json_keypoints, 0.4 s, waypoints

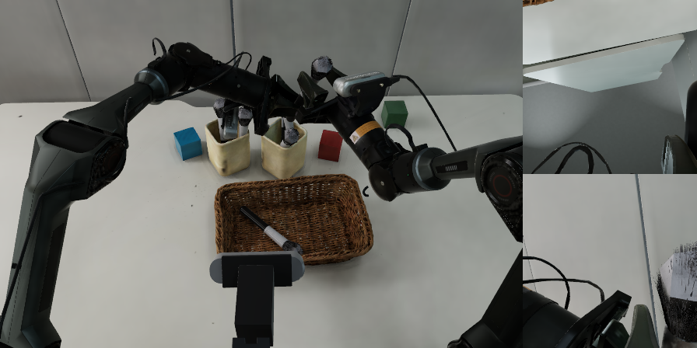R 428 -115 322, 88 45 14, 47 -87 -17, 50. L 437 -83 249, 2 -90 -44, 98 -6 18, 17. Camera -240 -1 834, 66 -2 -75, -3 -100 0
{"right": {"points": [321.9, -168.8, 304.9, 411.2, -84.5, 328.1, 444.1, -144.8, 316.2]}, "left": {"points": [434.4, 24.1, 302.1, 455.5, -84.6, 252.3, 419.2, -82.3, 245.5]}}

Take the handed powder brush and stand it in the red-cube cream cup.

{"right": {"points": [320.5, -164.6, 303.5, 409.8, -80.7, 325.6, 441.6, -137.7, 314.4]}, "left": {"points": [434.4, 24.1, 302.1, 447.2, -84.1, 250.7, 427.5, -82.8, 247.1]}}
